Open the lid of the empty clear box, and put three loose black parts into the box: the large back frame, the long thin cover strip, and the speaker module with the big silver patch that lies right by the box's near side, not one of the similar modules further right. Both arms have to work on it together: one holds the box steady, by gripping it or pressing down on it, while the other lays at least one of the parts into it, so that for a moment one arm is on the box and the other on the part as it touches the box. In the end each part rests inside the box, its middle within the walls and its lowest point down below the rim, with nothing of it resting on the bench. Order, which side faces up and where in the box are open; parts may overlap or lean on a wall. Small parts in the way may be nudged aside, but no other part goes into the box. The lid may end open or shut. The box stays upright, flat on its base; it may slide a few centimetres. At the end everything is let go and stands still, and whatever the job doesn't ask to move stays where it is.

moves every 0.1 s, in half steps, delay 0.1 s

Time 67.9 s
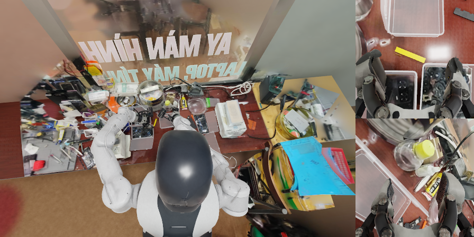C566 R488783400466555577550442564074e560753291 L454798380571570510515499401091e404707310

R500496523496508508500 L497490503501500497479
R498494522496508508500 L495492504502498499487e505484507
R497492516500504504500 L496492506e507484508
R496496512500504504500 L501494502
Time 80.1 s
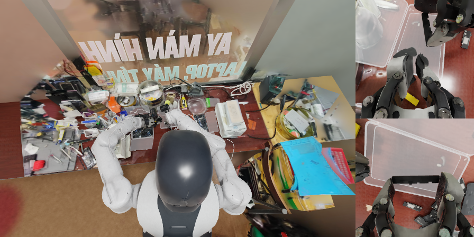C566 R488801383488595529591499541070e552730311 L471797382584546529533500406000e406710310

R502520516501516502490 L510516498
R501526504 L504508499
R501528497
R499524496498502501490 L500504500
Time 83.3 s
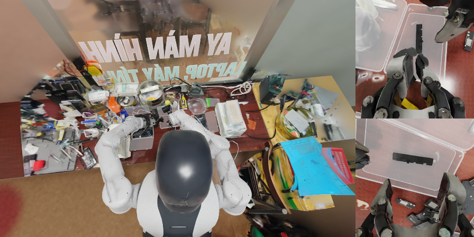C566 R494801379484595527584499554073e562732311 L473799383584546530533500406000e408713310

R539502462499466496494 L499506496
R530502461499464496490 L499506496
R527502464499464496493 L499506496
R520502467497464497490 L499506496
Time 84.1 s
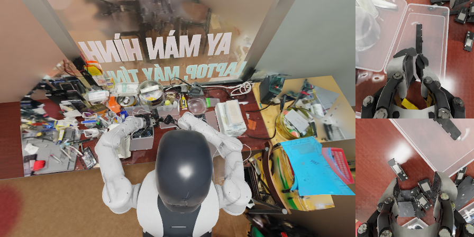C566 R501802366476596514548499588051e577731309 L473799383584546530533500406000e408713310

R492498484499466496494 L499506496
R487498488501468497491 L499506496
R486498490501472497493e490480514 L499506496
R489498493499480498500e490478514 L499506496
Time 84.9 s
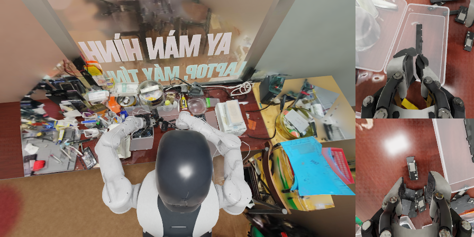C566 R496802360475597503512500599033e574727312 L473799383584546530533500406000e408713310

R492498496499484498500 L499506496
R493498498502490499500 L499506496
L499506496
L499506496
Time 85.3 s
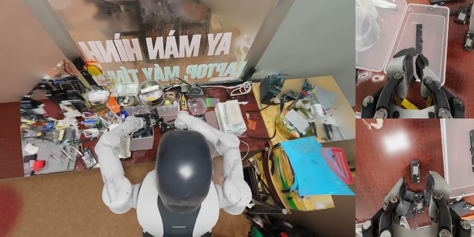C566 R495802359476597502504499600032e572726313 L473799383584546530533500406000e408713310

L499506496
L499506496
L499506496
L499506496
L499506496
L499506496
L499506496
L499506496
L499506496
L499506496
R503518501497502499500 L499504496
R504538500 L499504496
R503542497 L499504496
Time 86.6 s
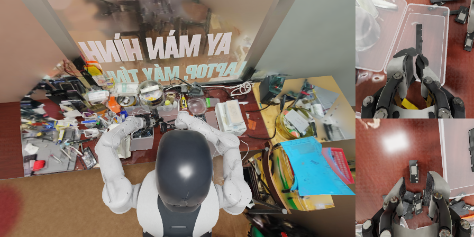C566 R495803360476597502505499600032e572727313 L473799383584546530533500406000e408713310

R500534494 L499504496
R496522495 L499504496
R498516494 L499504496
R499510496 L499504496
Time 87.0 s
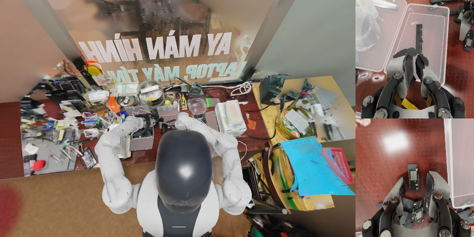C566 R496809360476597502505499600032e570729312 L473799383584546530533500406000e408713310

R499508496 L499504496
R497504497500500500485 L499504496
R497504497500500500485 L499504496
R499504496498500501491 L499504496
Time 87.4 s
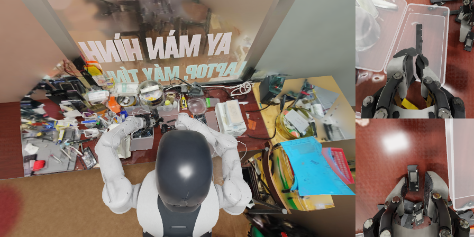C566 R496810360476597502505499600023e570729312 L473799383584546530533500406000e408713310

R498502494 L499504496
R499502496 L499504496
R499502496 L499504496
L499504496
R501502497499500498491 L499504496
R501502497499500498491 L499504496
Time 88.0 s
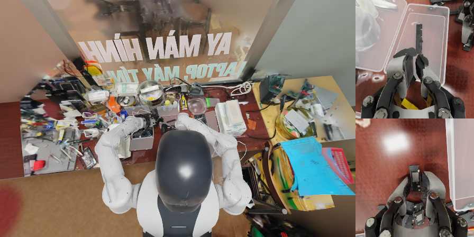C566 R495810360476597501505500600018e570729312 L473799383584546530533500406000e408713310

R502496499500500500493 L499504496
R503490501500500500493 L499504496
R503476503502500499493 L499504496
R502466506 L499504496
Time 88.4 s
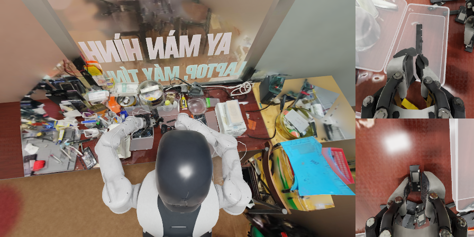C566 R495809359476597501505501600017e570729312 L473799383584546530533500406000e408713310

R501464508 L499504496
R501470508 L499504496
R501474508 L499504496
R503476507 L499504496
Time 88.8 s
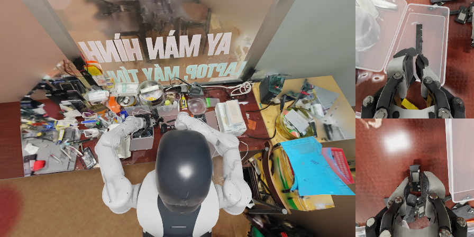C566 R495804358476597501505500600017e572727312 L473799383584546530533500406000e408713310

R503478507 L499504496
R503480507 L499504496
R501478508 L499504496
R501482508 L499504496
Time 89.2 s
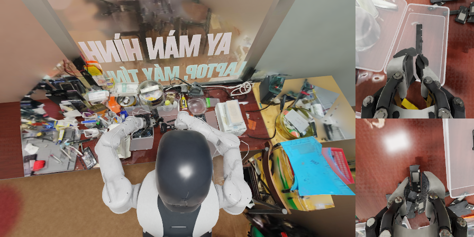C566 R495801358476597501505500600017e573726313 L473799383584546530533500406000e408713310

R501488508 L499504496
R503492507 L499504496
R503492507 L499504496
R503494507 L499504496
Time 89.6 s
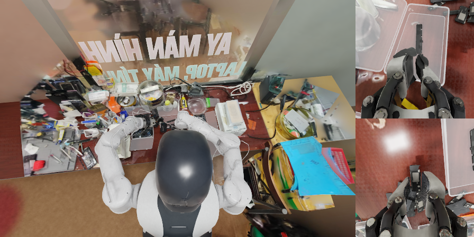C566 R495800359476597501505500600017e573726313 L473799383584546530533500406000e408713310

R501496504 L499504496
L499504496
L499504496
L499504496
L499504496
L499504496
L499504496
L499504496
L499504496
R512500510501514502490 L499504496
R524500519501528504490 L499504496
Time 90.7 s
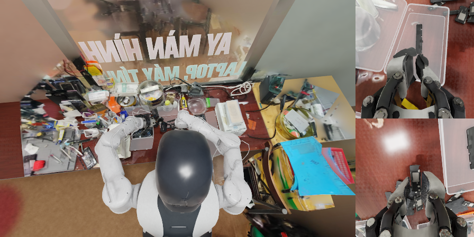C566 R496799360476597503507499600017e574726313 L473799383584546530533500406000e408713310

R531502520502534506490 L499504496
R529504519502532506490 L499504496
R521502522503532507490 L499504496
R514502525503532507490 L499504496
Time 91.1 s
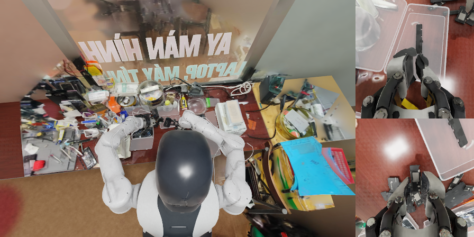C566 R503799366474596512534497594017e579727311 L473799383584546530533500406000e408713310

R503502531503532507490 L499504496
R495504534503532507490 L499504496
R483504540503532507490 L499504496
R474502544503532507490 L499504496
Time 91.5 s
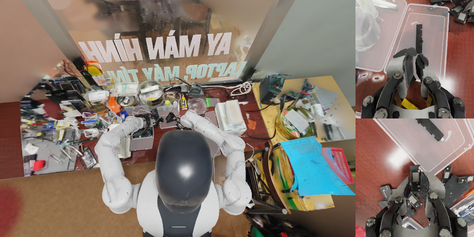C566 R503800373474594520556497583017e577729310 L473799383584546530533500406000e408713310

R464502547503532507490 L499504496
R461502551503532507490 L499504496
R473502529501518504490 L499504496
R477508524501516504490 L499504496
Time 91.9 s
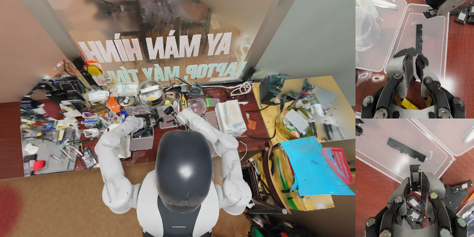C566 R497800382475593527571498570017e569729312 L473799383584546530533500406000e408713310

R478510532501520504490 L499504496
R479508523501514504490 L499504496
R486516509501506502490 L499504496
R493524505 L499504496
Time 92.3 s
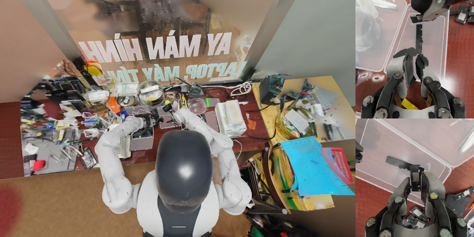C566 R494801387477592530578499563017e563729312 L473799383584546530533500406000e408713310

R496528500 L499504496
R496524500 L499504496
R496520500 L499504496
R495514498 L499504496
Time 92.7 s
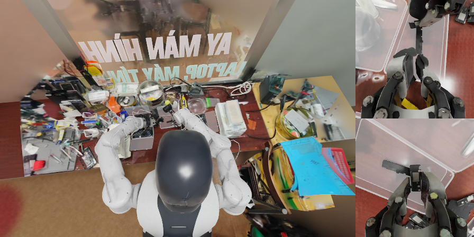C566 R494805387477592530578499562017e560730312 L473799383584546530533500406000e408713310

R497514497 L499504496
R496516500 L499504496
R495518498 L499504496
R497512497 L499504496
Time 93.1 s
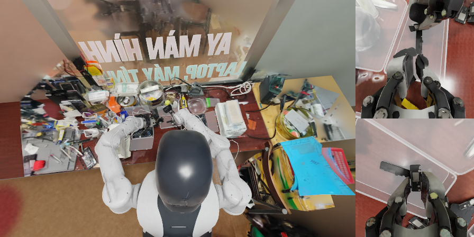C566 R494808387477592530578499562017e559731311 L473799383584546530533500406000e408713310

R497508497 L499504496
R497504499 L499504496
R497504499 L499504496
R495504498 L499504496
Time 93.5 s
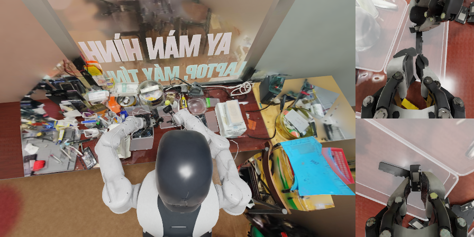C566 R494808387477592530578499562017e559731311 L473799383584546530533500406000e408713310

R495504498 L499504496
R497502497 L499504496
L499504496
L499504496
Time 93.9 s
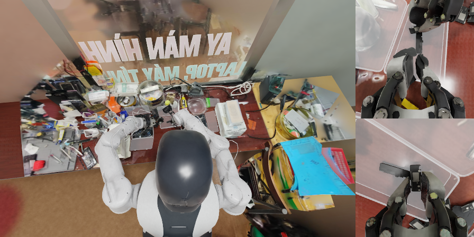C566 R494808387477592531578499562017e559731311 L473799383584546530533500406000e408713310

L499504496
L499504496
L499504496
L499504496
L499504496
R500502500500502500514 L499504496
R500500500500502500514 L499504496
R506472498498502501510 L499504496
R509442497 L499504496
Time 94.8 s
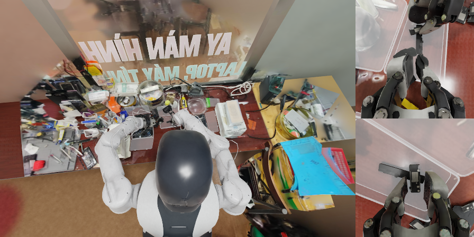C566 R494808387477592530579499562027e560731311 L473799383584546530533500406000e408713310

R537448503494504496512 L499504496
R560470501491506493512 L499504496
R562486500491508493508 L499504496
R562490500491508493513 L499504496
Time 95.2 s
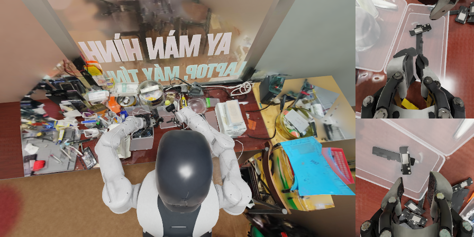C566 R502802385481595525580500560039e566729312 L473799383584546530533500406000e408713310

R565492497490508491512 L499504496
R568492498490508491508 L499504496
R543492501494506496500 L499504496
R535492502495504498512 L499504496
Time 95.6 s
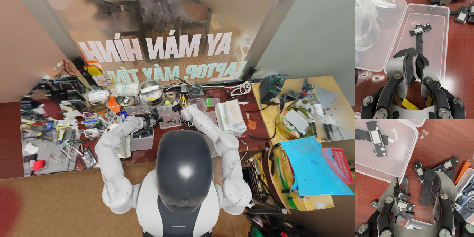C566 R514803383488597519583500555052e571728312 L473799383584546530533500406000e408713310

R533492498494504496512 L499504496
R535492502496504495508 L499504496
R529492502497504497500 L499504496
R522492502 L499504496
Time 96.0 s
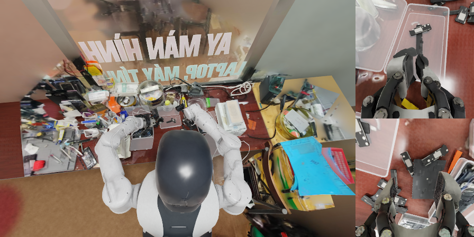C566 R521803382491598515585500553064e574727312 L473799383584546530533500406000e408713310

R518492502497502499500 L499504496
R516492503497502499500 L499504496
R515492505499504498500e505480509 L499504496
R517492504499504498500e507478508 L499504496
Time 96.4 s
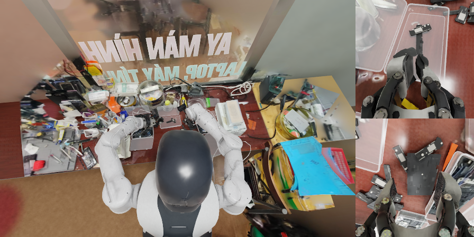C566 R524803381492599512585501552064e575727312 L473799383584546530533500406000e408713310

R518492508500502496500 L499504496
R511492507 L499504496
R504492505 L499504496
R501492504 L499504496
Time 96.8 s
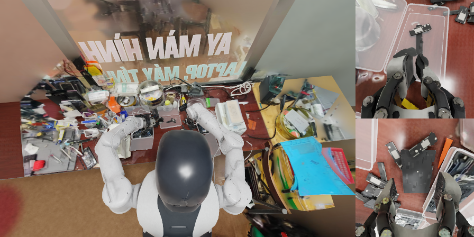C566 R527803381494599512586499551064e576724313 L473799383584546530533500406000e408713310

R500492504 L499504496
R500492504 L499504496
R501494504 L499504496
L499504496
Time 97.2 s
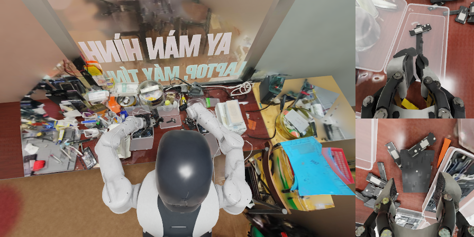C566 R527802382494599512586499551064e576724313 L473799383584546530533500406000e408713310

L499504496
L499504496
L499504496
L499504496
L499504496
L499504496
L499504496
R500504496498496501462 L499504496
R501508491498494501462 L499504496
R505518490500496500474 L499504496
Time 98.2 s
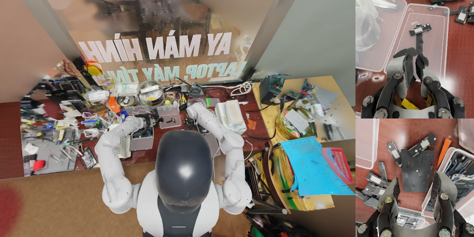C566 R527802382493599512585500552043e577724313 L473799383584546530533500406000e408713310

R504530488500498500493 L499504496
R501536491 L499504496
R500536494 L499504496
R497528497 L499504496
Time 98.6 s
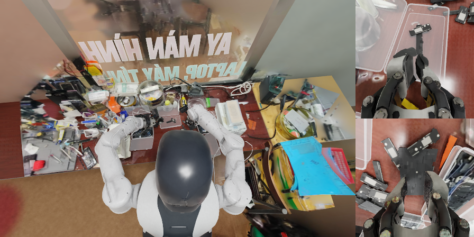C566 R528807380493599511585500553027e577726312 L473799383584546530533500406000e408713310

R497518497 L499504496
R490508497e500492504 L499504496
R486508492e498492505 L499504496
R484506491 L499504496
